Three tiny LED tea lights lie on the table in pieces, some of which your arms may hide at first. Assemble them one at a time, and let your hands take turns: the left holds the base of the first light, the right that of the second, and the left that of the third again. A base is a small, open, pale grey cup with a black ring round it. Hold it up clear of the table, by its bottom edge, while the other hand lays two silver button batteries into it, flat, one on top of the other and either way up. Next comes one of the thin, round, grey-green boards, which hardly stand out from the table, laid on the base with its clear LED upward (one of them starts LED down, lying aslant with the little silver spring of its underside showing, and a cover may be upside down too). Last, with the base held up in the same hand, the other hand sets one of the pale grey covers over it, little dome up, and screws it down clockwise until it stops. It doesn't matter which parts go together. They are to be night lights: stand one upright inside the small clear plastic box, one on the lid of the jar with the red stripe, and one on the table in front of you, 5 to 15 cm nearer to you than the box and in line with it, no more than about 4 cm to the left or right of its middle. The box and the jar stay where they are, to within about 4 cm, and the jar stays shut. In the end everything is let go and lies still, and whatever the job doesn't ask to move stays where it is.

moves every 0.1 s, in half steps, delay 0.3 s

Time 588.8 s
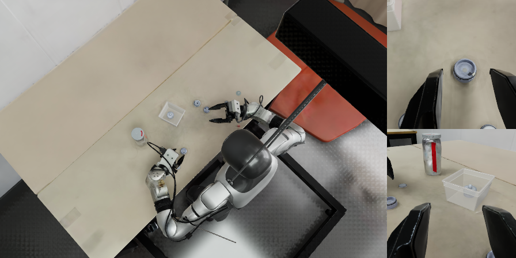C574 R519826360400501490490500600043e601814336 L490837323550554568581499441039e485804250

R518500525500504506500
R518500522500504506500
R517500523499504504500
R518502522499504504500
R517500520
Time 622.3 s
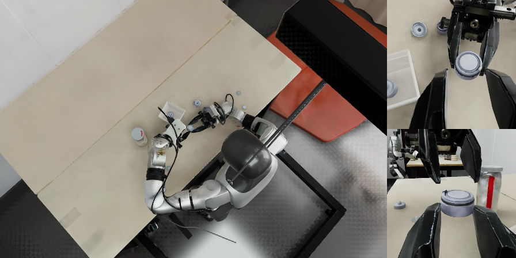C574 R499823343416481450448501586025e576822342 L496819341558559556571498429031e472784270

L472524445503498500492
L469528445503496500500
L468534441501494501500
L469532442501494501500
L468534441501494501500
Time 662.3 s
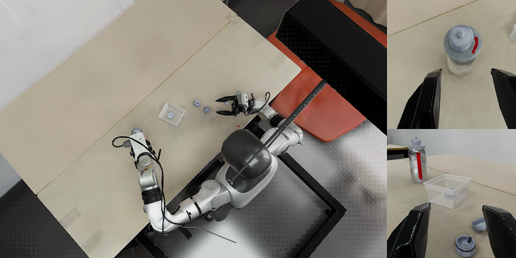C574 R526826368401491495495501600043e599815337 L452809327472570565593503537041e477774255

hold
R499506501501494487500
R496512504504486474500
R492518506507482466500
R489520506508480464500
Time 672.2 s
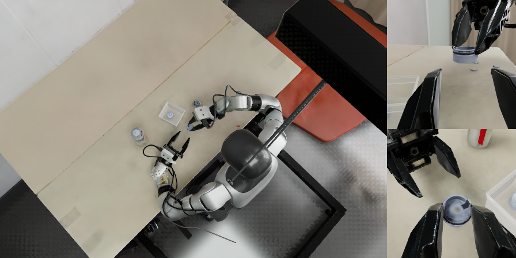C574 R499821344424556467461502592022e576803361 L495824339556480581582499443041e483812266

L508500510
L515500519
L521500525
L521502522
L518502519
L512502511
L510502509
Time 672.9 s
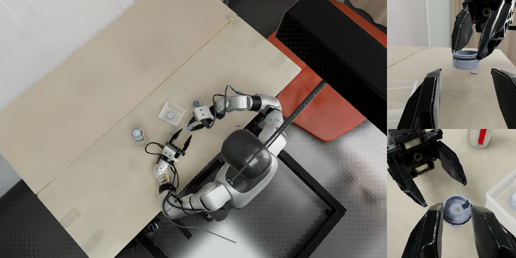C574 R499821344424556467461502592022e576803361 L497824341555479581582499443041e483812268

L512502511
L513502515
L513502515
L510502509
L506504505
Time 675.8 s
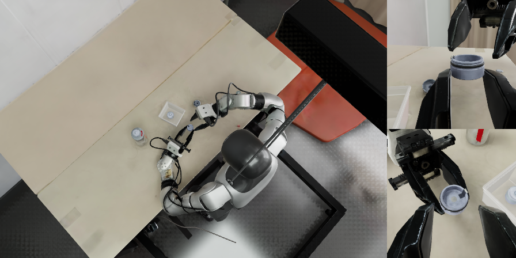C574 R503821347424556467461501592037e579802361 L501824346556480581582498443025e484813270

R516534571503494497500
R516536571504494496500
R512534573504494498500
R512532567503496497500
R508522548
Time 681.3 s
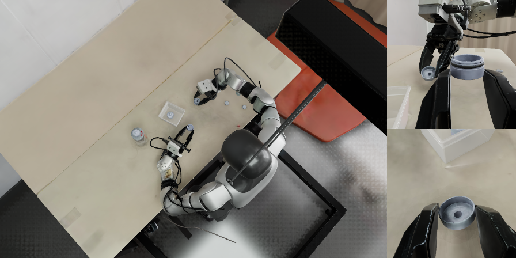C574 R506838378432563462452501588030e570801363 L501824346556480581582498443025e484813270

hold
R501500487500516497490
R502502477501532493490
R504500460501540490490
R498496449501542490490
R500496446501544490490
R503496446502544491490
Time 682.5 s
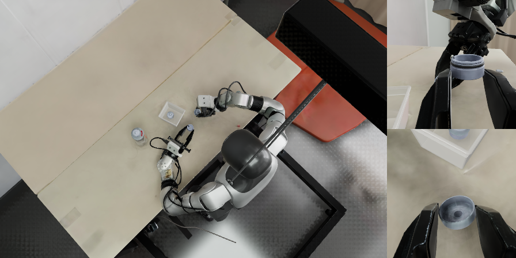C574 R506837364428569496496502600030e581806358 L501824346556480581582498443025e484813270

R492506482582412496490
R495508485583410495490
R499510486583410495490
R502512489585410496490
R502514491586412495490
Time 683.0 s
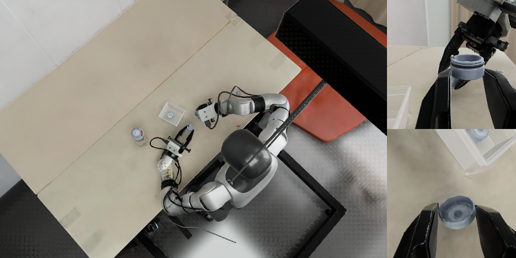C574 R507836364430572505461457581030e582799362 L501824346556480581582498443025e484813270

R504514493587412493490
R504512496589412492490
R507514498589412492490
R506514500589412492490
R508516500587414490490
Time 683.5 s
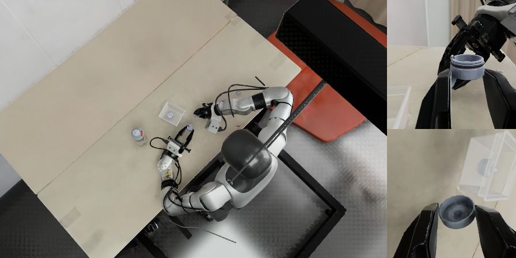C574 R506835362429570504430429503030e583789365 L501824346556480581582498443025e484813270

R510514501587414490490
R510514504589414492490
R507512504589414494490
R506528505559444494490
R506544505529474494490
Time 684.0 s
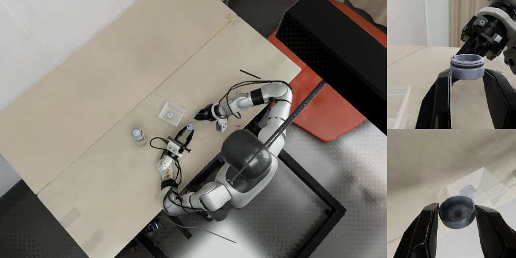C574 R506835361429570503455458421030e581785366 L501824346556480581582498443025e484813270

R502544504508494497490
R502538507
R502526507
R503520506
R502514504
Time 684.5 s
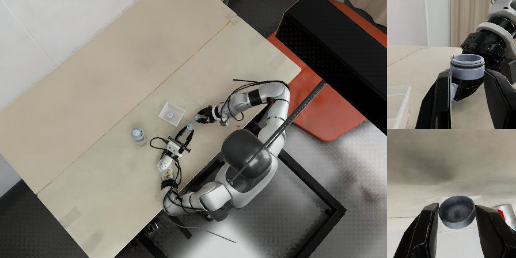C574 R507841361430572503482486403030e579785366 L501824346556480581582498443025e484813270

R500512503
R501510501
R501508501
R501510501
R501512501
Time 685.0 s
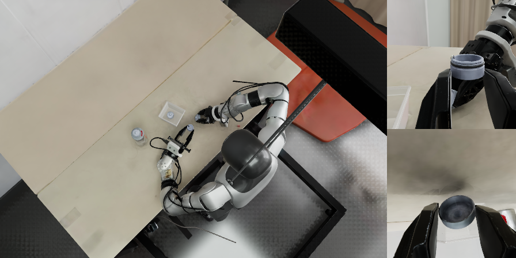C574 R507844361430572503482487402030e579787366 L501824346556480581582498443025e484813270

R506512503
R510508501
R513504501
R514504499
R511504499
R507504498
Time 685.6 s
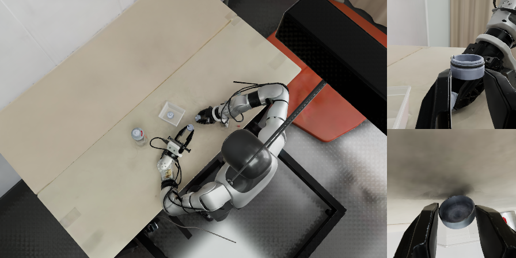C574 R508845361430571503482487402030e579788366 L501824346556480581582498443025e484813270

R504504498500500500514
R504504498500500500508
R503504500500500500505
R503504500
R501502501
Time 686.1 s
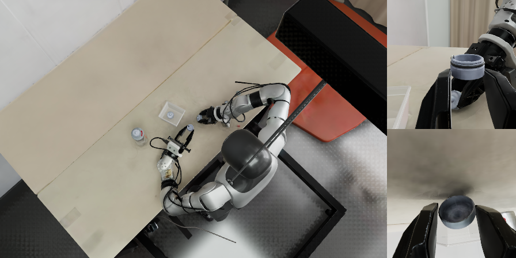C574 R509845361430571503482487402034e580788366 L501824346556480581582498443025e484813270

R501502501
R520458499
R538412500
R528426490468528503500
R505466477434556504500
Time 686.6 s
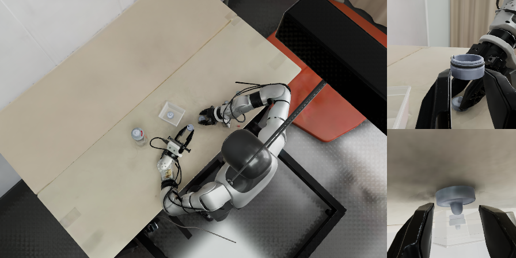C574 R510845362430571504482488402037e581787366 L501824346556480581582498443025e484813270

R495496482414578505500
R496494496413586507500
R496494502413588507500
R496494499413586507500
R494494497411586506500
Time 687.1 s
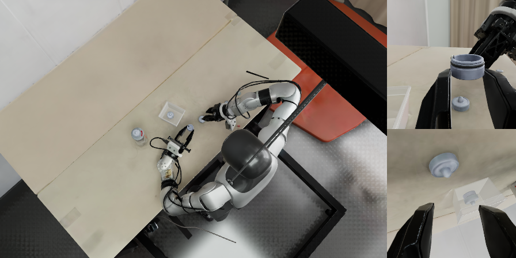C574 R514835361431572504452458423037e588781364 L501824346556480581582498443025e484813270

R494494500413586507500
R496496499411586506500
R499496499412588504500
R497494497412588504500
R498496496412586504500
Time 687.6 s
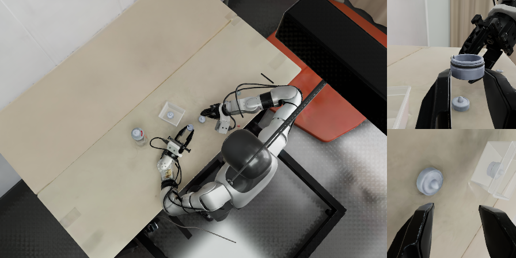C574 R514835362430571504429430505037e590786363 L501824346556480581582498443025e484813270

R500496497412586504500
R500496500414586505500e494530495
R500494500414584505500e494534492
R500496500412586504500
R501496496441556503500
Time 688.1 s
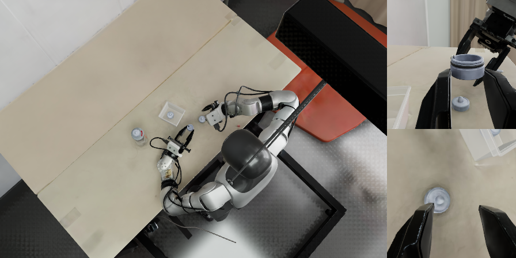C574 R514835362430571504463459584037e589793362 L501824346556480581582498443025e484813270

R501494499472524501500
R500494500493504502500
hold
R499496499
R499496499
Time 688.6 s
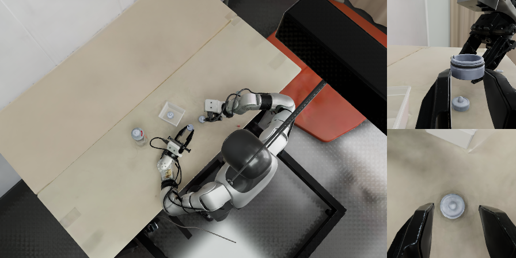C574 R514835362431572504505499600037e588799360 L501824346556480581582498443025e484813270

hold
hold
hold
hold
hold
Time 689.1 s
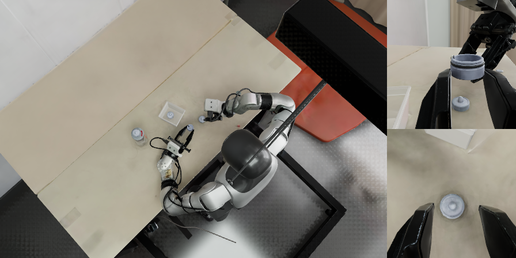C574 R514835362430572503505500600037e589798359 L501824346556480581582498443025e484813270

R523504516500492506495
R548508530499486510495
R560506547505482513500
R552494547505480518500
R544496543505482515500
R550500543505482515500
R555500547505482515500
R560504547505484513500
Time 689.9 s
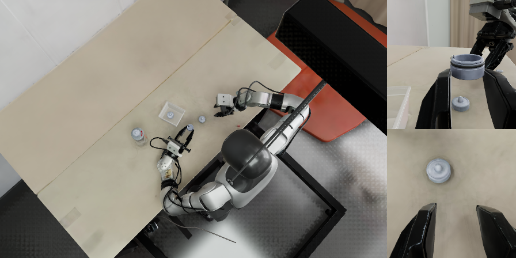C574 R526838368427568494496504600033e600793355 L501824346556480581582498443025e484813270

R556502546505486510500
R551504542503488508500
R547506535502490507500
R541506529503492506500
R532504521502492504500
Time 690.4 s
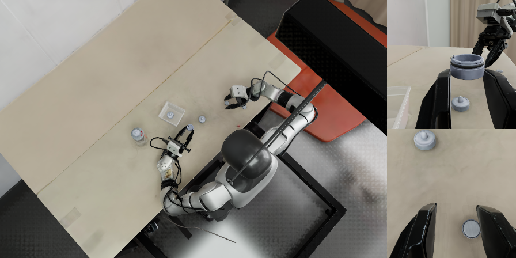C574 R538839377422561486484502599033e603793352 L501824346556480581582498443025e484813270

R513510512
R500514503
R494518497
R493518496
R491518498
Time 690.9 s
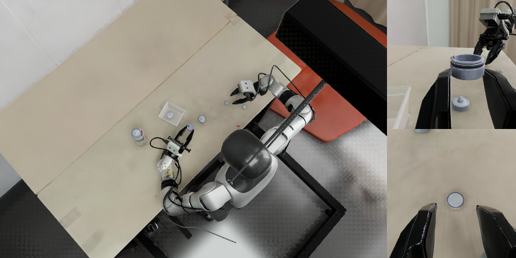C574 R544840381420557482478501598033e602796352 L501824346556480581582498443025e484813270

R493518496
R494516497
R499510499
R500506500
R500504500
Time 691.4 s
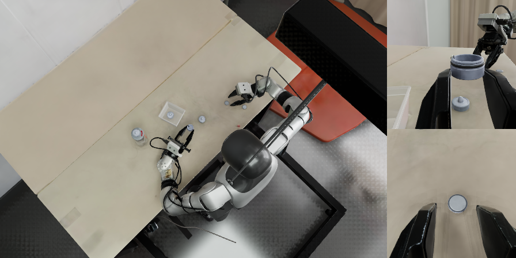C574 R542843380420557481478501597033e601798352 L501824346556480581582498443025e484813270

R500504500
hold
hold
hold
hold
R494506500
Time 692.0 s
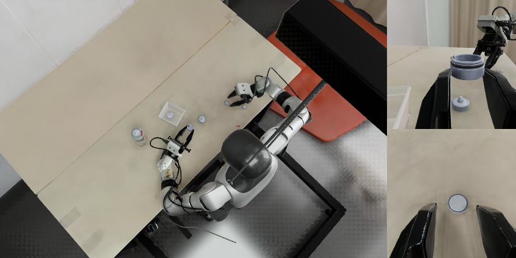C574 R542844380421558481478501597033e600799352 L501824346556480581582498443025e484813270

R486512501
R486516498
R490518499
R496514499
R497510500
R501506499
R501506499
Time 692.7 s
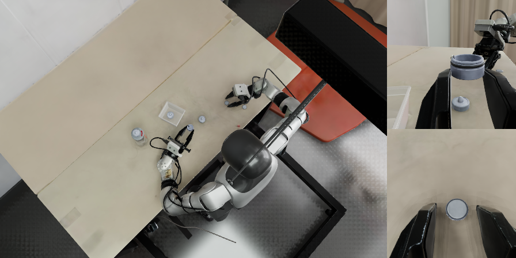C574 R539846380421558481478502598033e598801353 L501824346556480581582498443025e484813270

R503506497500500497467
R503506497499500499467
R504506498499500499481
R504506498500500497483
R504504498500502497483
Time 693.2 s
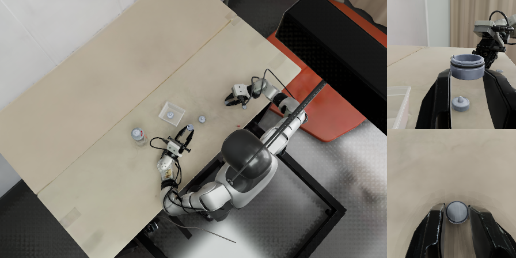C574 R539847380420557481478501597018e598802353 L501824346556480581582498443025e484813270

R503504500500502497483
R503492500
R503478500
R485454484
R463432472
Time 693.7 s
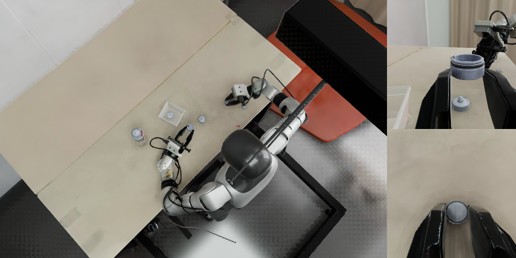C574 R539847380420557482478500598018e598801353 L501824346556480581582498443025e484813270

R447416463502498507490
R443416459499498507490
R459440471499498507490
R475464486499498507490
R486480498502500507490
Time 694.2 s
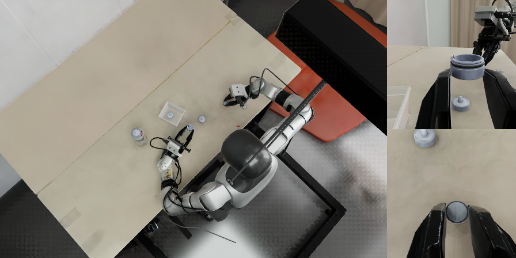C574 R535838376423561482479502598018e602794353 L501824346556480581582498443025e484813270

R490484502502500507490
R492484500502498507490
R492484500502498507490
R493488502
R496492502
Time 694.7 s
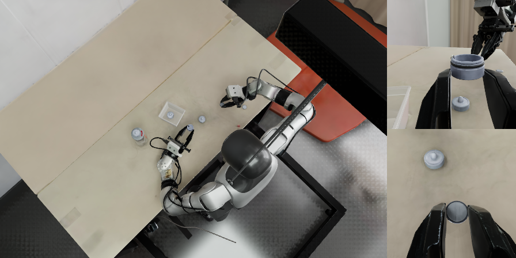C574 R532834373422560482479502598018e602791354 L501824346556480581582498443025e484813270

R497494500
hold
hold
hold
hold
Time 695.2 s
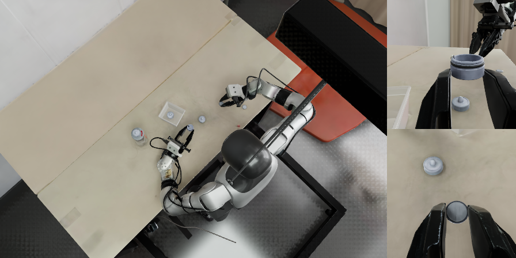C574 R531832374421558482478501598018e602791354 L501824346556480581582498443025e484813270

R481488480500496500490
R463474461500490500490
R466476461500492497490
R467482453498492496490
R461480451498494496490
R452474443499492499490
R470488459497494497490
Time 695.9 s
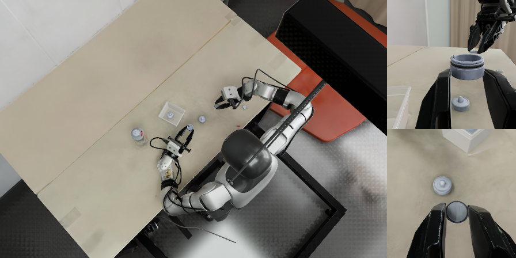C574 R526827369421557479474500596018e600790355 L501824346556480581582498443025e484813270

R470490459496494496490
R463486455497494497490
R451480441497492497490
R467490456497496494490
R470498462498496493490
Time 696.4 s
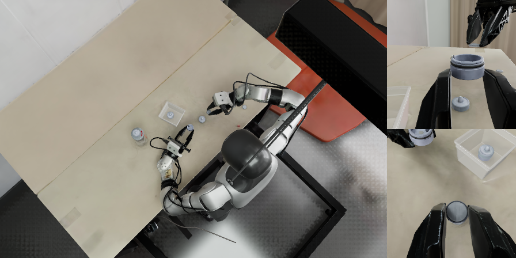C574 R516821360422557474468499595018e596790359 L501824346556480581582498443025e484813270

R469502466498496493490
R462500465498494496490
R470504473498496496490
R476506478
R482504484500498497490
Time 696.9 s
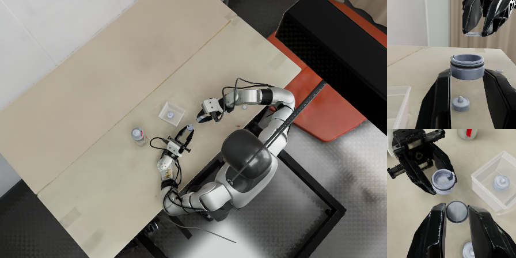C574 R507817350423557470464500593018e586793363 L501824346556480581582498443025e484813270

R487504491
R488508495
R486510495
R486512495
R484512496
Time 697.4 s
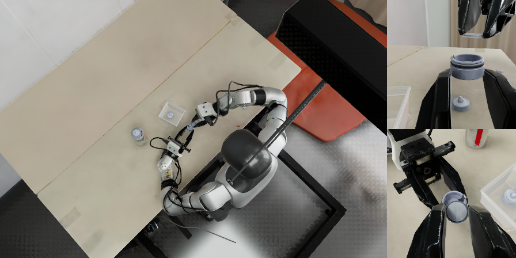C574 R502817346425557468461501592018e579794364 L501824346556480581582498443025e484813270

R484512496
R487510499
R493508502
R497504503
R496502502
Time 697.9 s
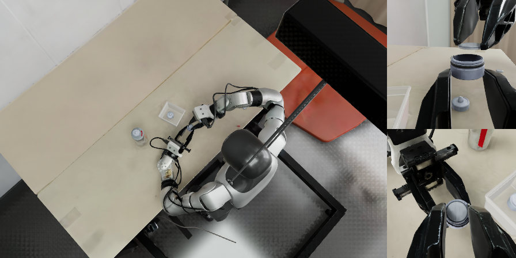C574 R500818344425557467461502592018e577796364 L501824346556480581582498443025e484813270

R496500502
R496500502
hold
hold
hold
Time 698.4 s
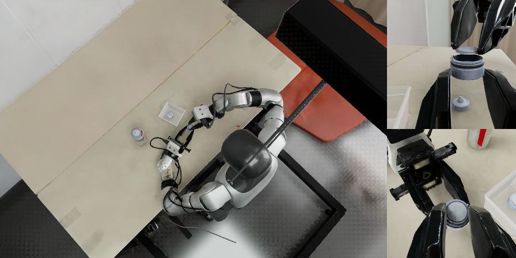C574 R499819344425558467461502592018e576796364 L501824346556480581582498443025e484813270

hold
hold
R500500500500500500515
R500500500500500500515
R500500500500500500512
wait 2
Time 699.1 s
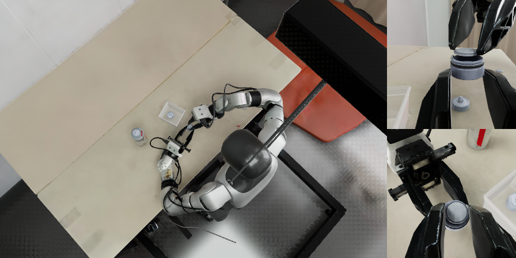C574 R499819344425558468461501592024e576796364 L501824346556480581582498443025e484813270

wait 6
R509494502
R516486506
R542492516500502500500
R561506523497502500500
R565508524499502504500
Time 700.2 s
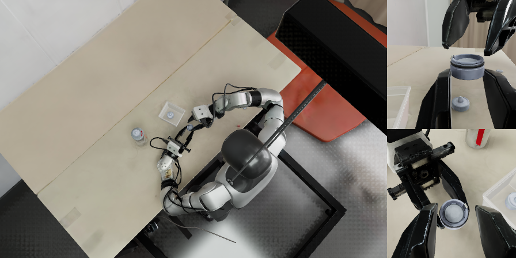C574 R499819345425558469462500592031e577796364 L501824346556480581582498443025e484813270

R561506526500502508500
R561506528500502508500
R558506528500502508500
R557504530502502510500
R560510535503502508500
